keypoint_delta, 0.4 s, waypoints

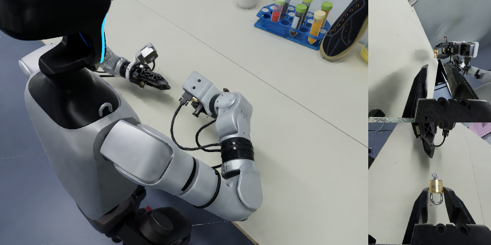R 33 589 531, -43 60 68, 59 -38 71, 23. L -52 593 588, 89 1 -46, -20 -89 -40, 30. Camera 669, 0 79 61, 100 0 0

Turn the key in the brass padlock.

R511489519491489500455503470 L523506493498480507498473486
